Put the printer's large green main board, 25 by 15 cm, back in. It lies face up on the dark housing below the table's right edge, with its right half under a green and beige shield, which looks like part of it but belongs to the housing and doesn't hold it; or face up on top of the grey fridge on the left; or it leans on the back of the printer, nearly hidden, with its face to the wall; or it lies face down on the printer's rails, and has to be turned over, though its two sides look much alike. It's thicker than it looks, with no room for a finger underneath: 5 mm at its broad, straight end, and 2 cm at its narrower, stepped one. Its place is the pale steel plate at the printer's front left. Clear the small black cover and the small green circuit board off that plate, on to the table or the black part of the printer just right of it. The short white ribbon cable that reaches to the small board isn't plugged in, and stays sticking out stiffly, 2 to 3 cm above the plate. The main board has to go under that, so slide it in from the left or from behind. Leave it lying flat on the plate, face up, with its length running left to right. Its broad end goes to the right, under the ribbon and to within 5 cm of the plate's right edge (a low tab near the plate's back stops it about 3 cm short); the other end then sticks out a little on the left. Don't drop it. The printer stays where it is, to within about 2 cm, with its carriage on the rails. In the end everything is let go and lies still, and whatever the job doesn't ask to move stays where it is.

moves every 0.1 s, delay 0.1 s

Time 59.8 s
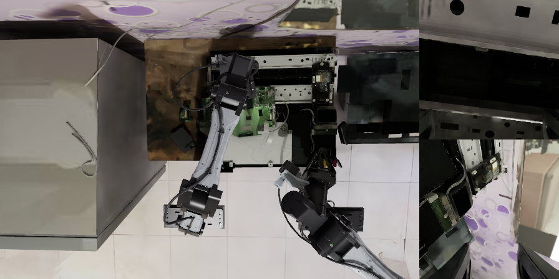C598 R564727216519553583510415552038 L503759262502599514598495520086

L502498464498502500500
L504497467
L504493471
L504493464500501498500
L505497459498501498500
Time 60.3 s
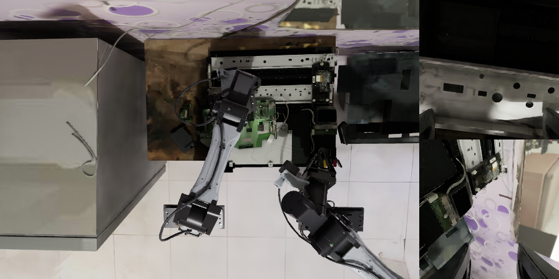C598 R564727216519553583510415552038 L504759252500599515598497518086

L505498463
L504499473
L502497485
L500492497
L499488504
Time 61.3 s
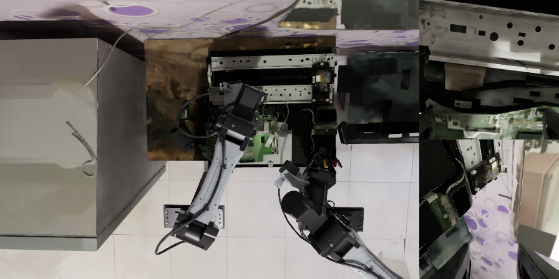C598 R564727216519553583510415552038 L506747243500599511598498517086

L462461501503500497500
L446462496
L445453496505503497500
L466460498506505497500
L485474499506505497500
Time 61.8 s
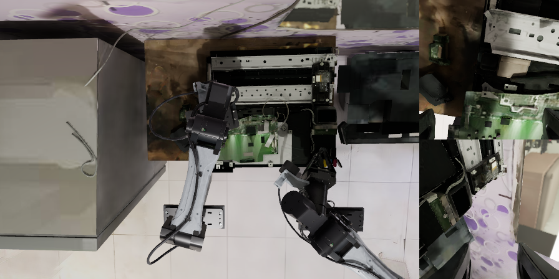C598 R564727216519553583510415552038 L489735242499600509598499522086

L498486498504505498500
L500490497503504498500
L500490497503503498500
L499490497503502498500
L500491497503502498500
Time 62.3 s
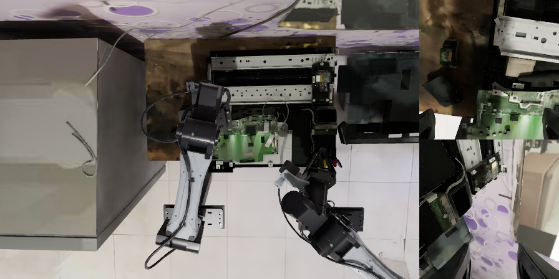C598 R564727216519553583510415552038 L487731243500599511598498518086

L500494498
L500499498
L499503499
L499503499
L499503499
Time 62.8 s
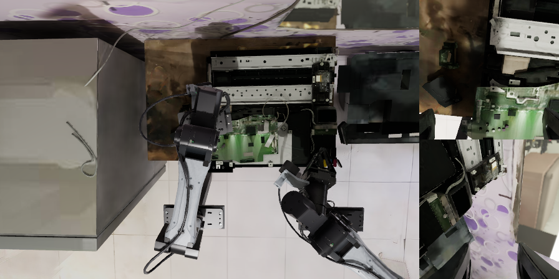C598 R564727216519553583510415552038 L487729242502599514599496516086

L499503499
L499503499
L499502500
hold
hold
hold
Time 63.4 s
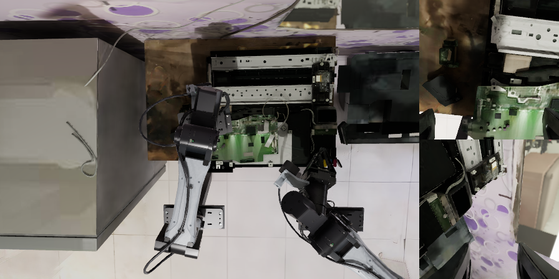C598 R564727216519553583510415552038 L487729242502599513599496516086

hold
hold
hold
hold
hold
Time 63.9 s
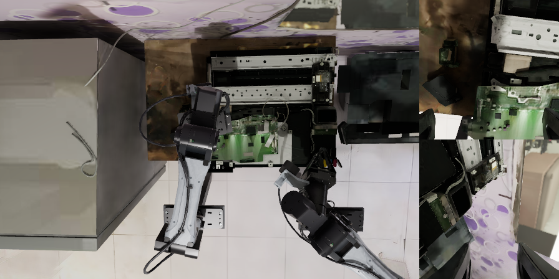C598 R564727216519553583510415552038 L487729242502599513599496516086

hold
hold
hold
hold
hold
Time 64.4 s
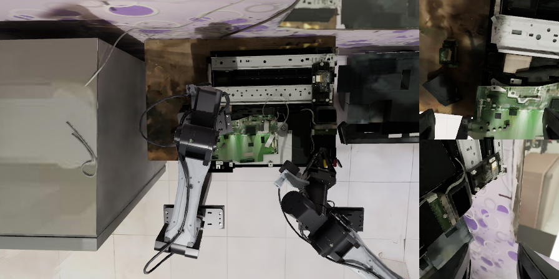C598 R564727216519553583510415552038 L487729242502599513599496516086

done
